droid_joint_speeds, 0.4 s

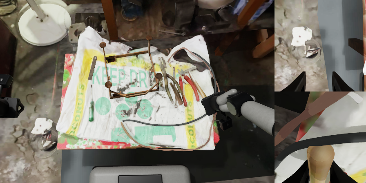R joints -48 40 -84 -60 -110 -20 1, 444 -296 22, 34 6 -94, -40 91 -9, 22. L joints -16 76 -23 -96 70 52 -4, 400 454 132, 27 -1 -96, -6 -100 0, 29. Camera 183 13 833, 37 -1 -93, -2 -100 0

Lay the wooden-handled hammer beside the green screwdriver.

[-0.07, 0.06, -0.03, -0.11, 0.06, -0.04, -0.04, 1.00, 0.00, 0.00, 0.00, 0.00, 0.00, 0.00, 0.00, 0.67]
